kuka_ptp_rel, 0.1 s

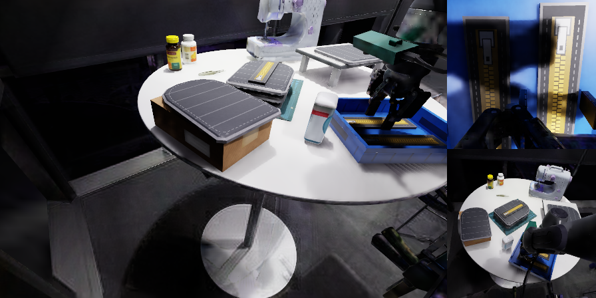R joints -20 10 15 -145 1 153 116, 457 -42 21, -1 1 -100, 86 -52 -1, 60. Camera 289 508 273, 64 -44 -63, -54 -84 4

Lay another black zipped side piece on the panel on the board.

PTP_REL {A1 -0.08, A2 -0.03, A3 0.09, A4 -0.01, A5 -0.08, A6 -0.01, A7 0.06}
GRIP(59.9)
